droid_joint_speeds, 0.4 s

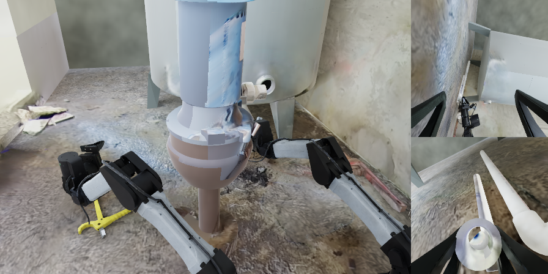R joints 21 163 136 6 19 29, 706 -19 53, 94 1 -35, -11 -93 -34, 43. L joints 45 149 107 39 69 -98, 535 549 132, 92 -40 -2, 9 16 98, 97. Camera -447 335 748, 86 -12 -50, -14 -99 0

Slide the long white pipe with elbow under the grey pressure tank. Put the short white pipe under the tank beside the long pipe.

[0.00, -0.01, -0.04, 0.03, 0.00, -0.02, 0.33, 0.00, 0.00, 0.00, 0.00, 0.00, 0.00, 0.00]
